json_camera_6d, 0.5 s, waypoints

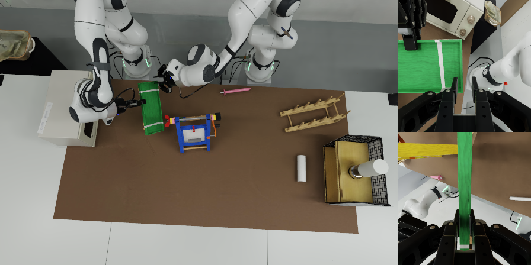R -281 -153 1325, 67 -22 71, -74 -7 67, 17. L -208 -257 1307, -74 -6 67, -10 -98 -20, 25. Camera 1449, 0 -27 -96
{"right": {"position": [-0.281, -0.153, 1.325], "rotation": [0.103, 0.972, 0.211, -0.739, -0.067, 0.670], "gripper": 0.017}, "left": {"position": [-0.208, -0.257, 1.307], "rotation": [-0.664, 0.213, -0.717, -0.101, -0.975, -0.197], "gripper": 0.025}}

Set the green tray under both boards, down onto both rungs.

{"right": {"position": [-0.284, -0.161, 1.329], "rotation": [0.103, 0.975, 0.198, -0.744, -0.056, 0.666], "gripper": 0.000}, "left": {"position": [-0.208, -0.257, 1.307], "rotation": [-0.663, 0.213, -0.717, -0.100, -0.975, -0.198], "gripper": 0.025}}
